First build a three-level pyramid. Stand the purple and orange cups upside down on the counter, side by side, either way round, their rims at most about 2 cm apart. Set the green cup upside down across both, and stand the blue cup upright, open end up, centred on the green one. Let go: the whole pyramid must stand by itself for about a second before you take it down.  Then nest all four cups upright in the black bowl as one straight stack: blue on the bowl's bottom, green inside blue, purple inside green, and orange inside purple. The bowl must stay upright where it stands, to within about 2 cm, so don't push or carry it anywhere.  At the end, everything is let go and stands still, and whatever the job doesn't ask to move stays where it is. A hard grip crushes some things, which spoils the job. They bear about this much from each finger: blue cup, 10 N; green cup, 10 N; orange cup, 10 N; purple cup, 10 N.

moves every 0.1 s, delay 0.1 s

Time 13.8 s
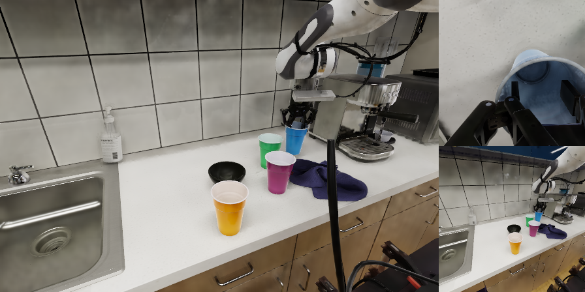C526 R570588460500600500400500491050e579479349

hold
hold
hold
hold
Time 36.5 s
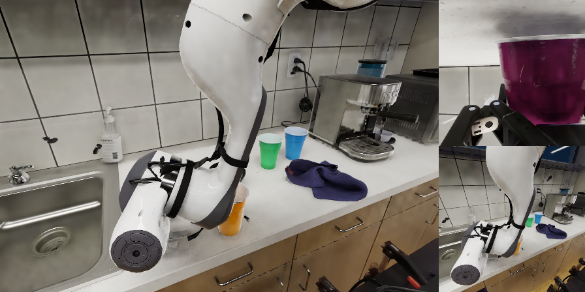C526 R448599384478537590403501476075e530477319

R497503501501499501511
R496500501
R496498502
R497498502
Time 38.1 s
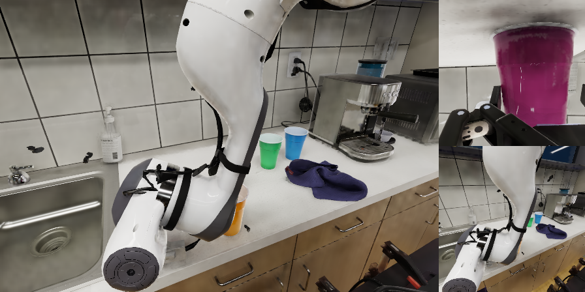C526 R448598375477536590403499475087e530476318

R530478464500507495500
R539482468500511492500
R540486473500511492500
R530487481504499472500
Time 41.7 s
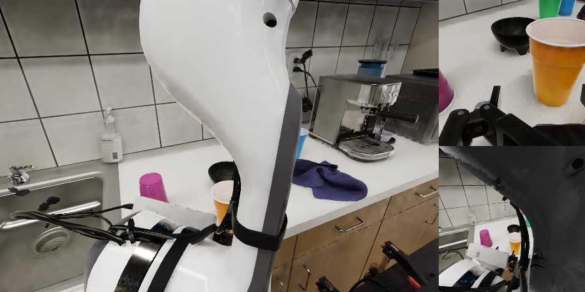C526 R489595350526529592596502472087e527469301

R518500498502505498500
R517499498502505499500
R517498498502505499500
R517498497502506499500
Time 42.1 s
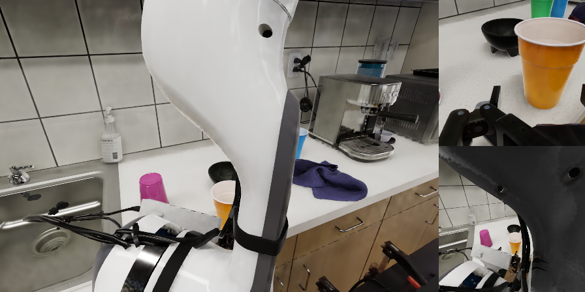C526 R493596350530528591595500469087e526470302

R514498497502505500500
R511497497501504500500
R508497497501503501500
R507496497501503501500
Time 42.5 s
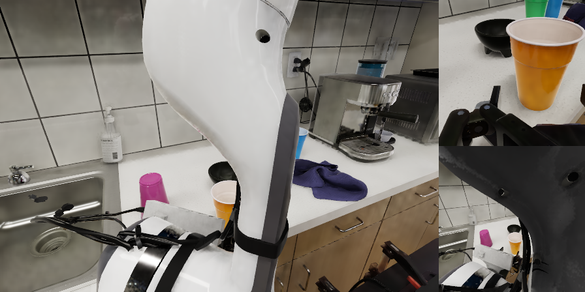C526 R495596350532527591594499467087e526471302

R507496497501503501500
R507496497501503501500
R505496497
R503495497
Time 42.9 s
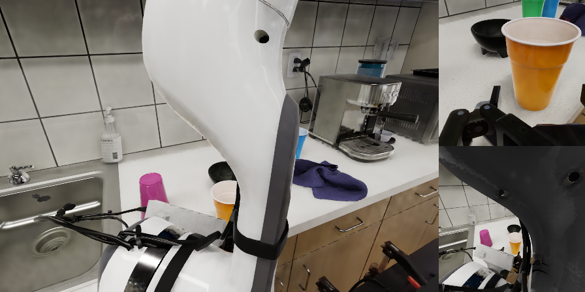C526 R497597350534527590594499465087e525471301

R501495498
R500495500
R500496501
R500497501
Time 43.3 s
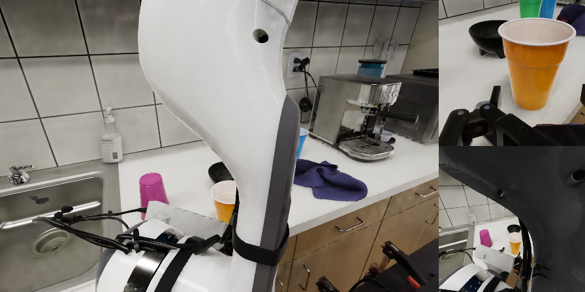C526 R497596349534526590593500465087e525471300

R501498501
hold
hold
hold
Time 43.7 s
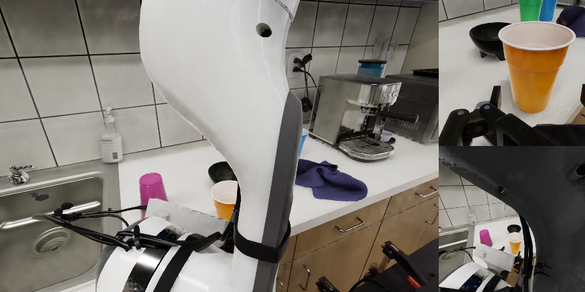C526 R497595350534526590593500465087e526470300

hold
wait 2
R504508512
R508513522
R508514524
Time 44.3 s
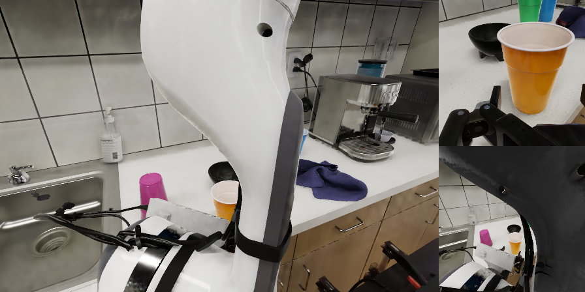C526 R498595351535525590593500464087e526470300

R507518526
R506520525
R504521522
R503521519
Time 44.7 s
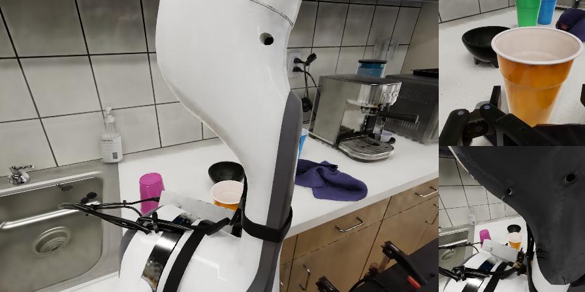C526 R501596358536525590593499463087e526470303

R502519516
R500517514
R500516513
R499515512
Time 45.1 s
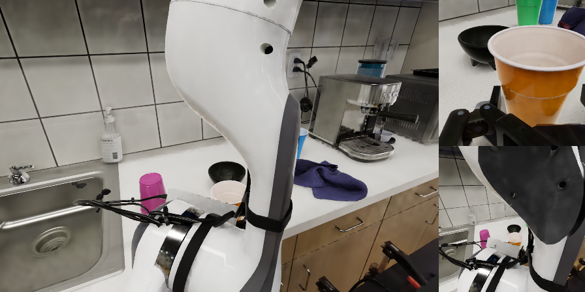C526 R503598362536525590593499463087e526471305

R499515511
R499515510
R499514510
R499514508
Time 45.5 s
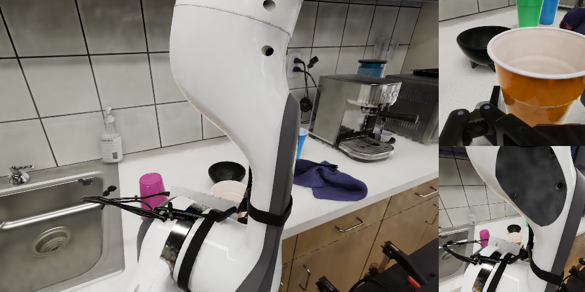C526 R504598364536525590593499463087e527471306

R498514506
R497514504
R497513503
R497513503
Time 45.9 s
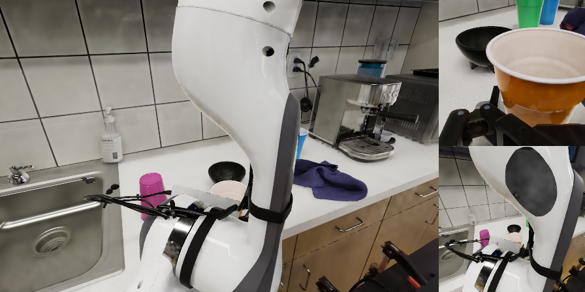C526 R504599365536525590593499463087e527472306

R497513503
R498512503
R499509502
R498505501500500501486
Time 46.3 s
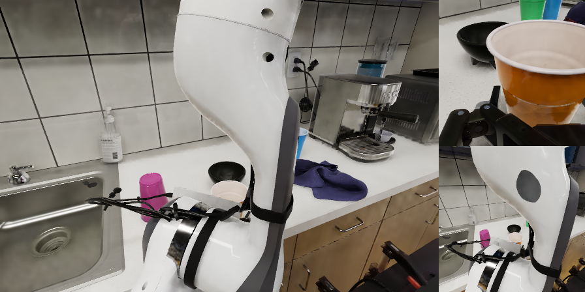C526 R504601366534526590594499465087e527472307

R497501500500500500486
R496499500500500500489
R496499499
R498499499
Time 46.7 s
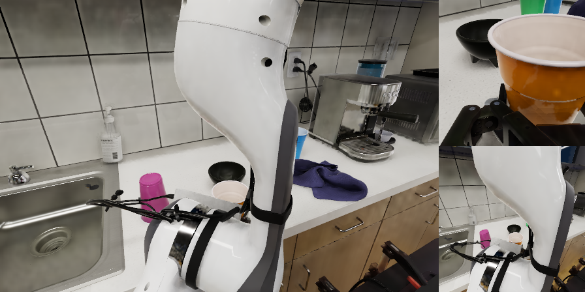C526 R504602366534526590594500465073e526473308

hold
hold
hold
hold
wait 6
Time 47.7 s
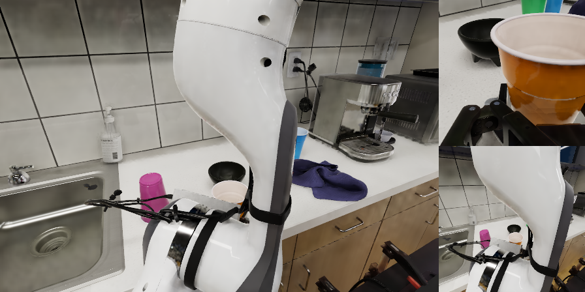C526 R503602366534526590594500465073e526473308

R500477500500499501500
R499455501500498502500
R492446507500492507500
R488443512500486511500
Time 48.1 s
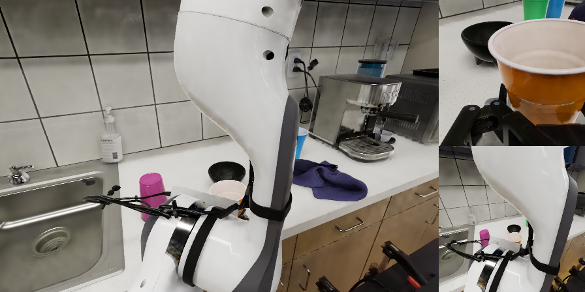C526 R502599367533526591594501466073e528471307

R481453519498482514500
R479463524496480516500
R486475519496485513500
R486479521495487513500
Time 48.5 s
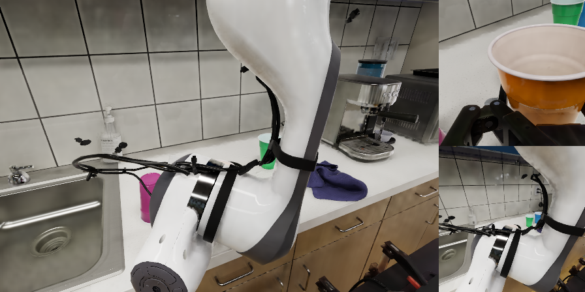C526 R494586373514530594598511482073e538460305

R482481522495487514500
R478481523494487514500
R477481528494489515500
R477480530493490515500
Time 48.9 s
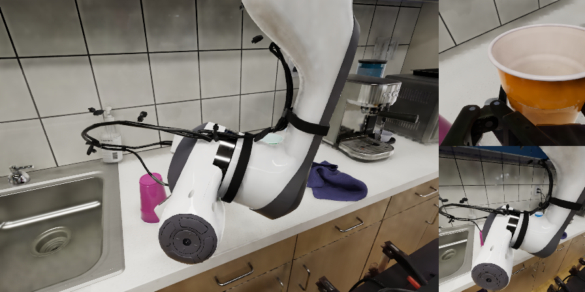C526 R487582380499535594598521494073e545456306

R473480533493491516500
R472486536493491517500
R471493538493492518500
R472500538493493518500
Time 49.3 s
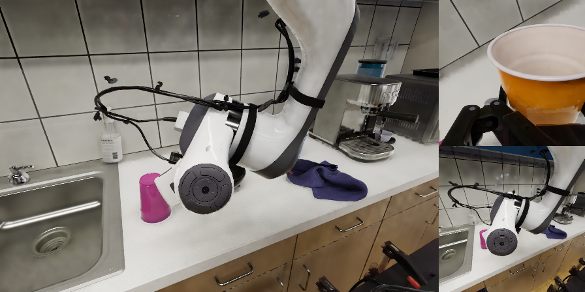C526 R479577391485539591594533502073e550454308

R480504526489505534500
R487508515485516550500
R491509505482525562500
R492507499480528568500
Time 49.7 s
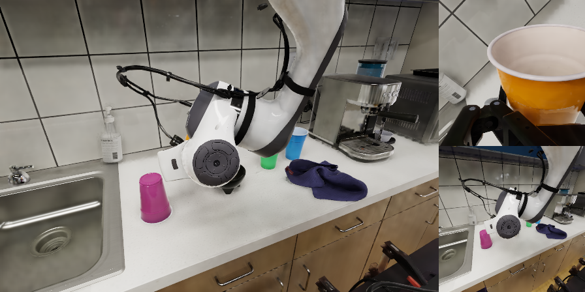C526 R475576399477540589578563492073e551455312

R493505498480529569500
R496503499486522552500
R497502501486523553500
R498501501485525558500
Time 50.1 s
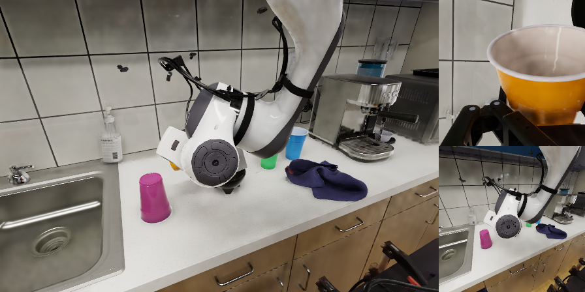C526 R473577398476542588523590463073e552456314

R498501501483529566500
R498501501482531570500
R499501501481533572500
R499501501481533572500
